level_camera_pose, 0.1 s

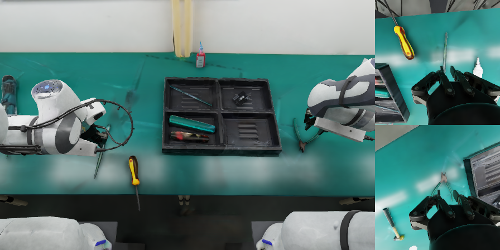R 479 754 387, 0 100 0, -91 0 41, 44. L -332 777 334, 0 100 1, -100 0 7, 27. Camera 847, 1 88 47, 100 -1 0
R620689347500600500409500541044 L417694334500600501400500507027

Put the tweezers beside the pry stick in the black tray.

R620689347500600500409500541045 L417695335501600501400500507028
